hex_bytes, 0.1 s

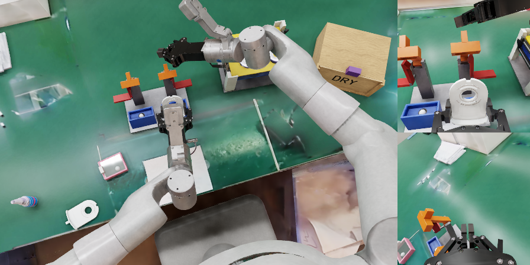R -96 856 422, -89 43 18, 34 34 88, 3. L -68 922 284, -13 46 88, 99 -1 15, 54. Camera 1036, 0 97 23, 100 0 0

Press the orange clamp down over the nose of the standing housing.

800800800800800800F8481780B8548527E57E7D25
